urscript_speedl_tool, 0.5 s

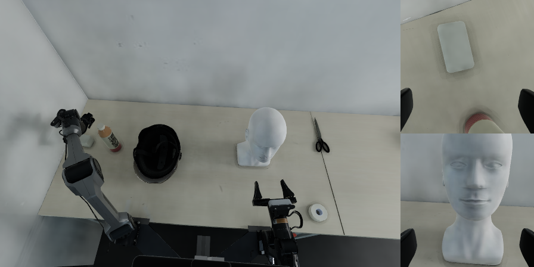R 289 804 255, -6 5 100, 100 1 6, 98. L -549 846 515, -29 92 27, 47 -11 88, 98. Camera 1012, 1 86 52, 100 -2 0

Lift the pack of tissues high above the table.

speedl(in_tool([0.000, 0.000, 0.000, 0.00, 0.00, 0.00]), a=5) # right
rq_move(0) # right
speedl(in_tool([0.002, 0.009, 0.101, 0.11, -0.10, -0.06]), a=5) # left
rq_move(0) # left
